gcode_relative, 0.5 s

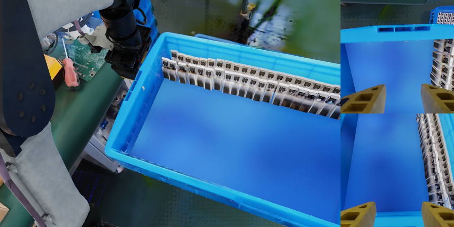R 377 -262 266, 5 71 -70, 99 -12 -5, 46. L 381 268 254, 7 10 -99, 100 -8 6, 36. Camera 56 14 745, 40 25 -88, 28 -95 -14

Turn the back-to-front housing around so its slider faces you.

T1 G91 G1 X-3.9 Y-13.5 Z1.1 A0.1 B0.4 C-0.2 S45.9
T2 G91 G1 X-12.5 Y5.6 Z4.0 A0.0 B0.0 C0.0 S35.2
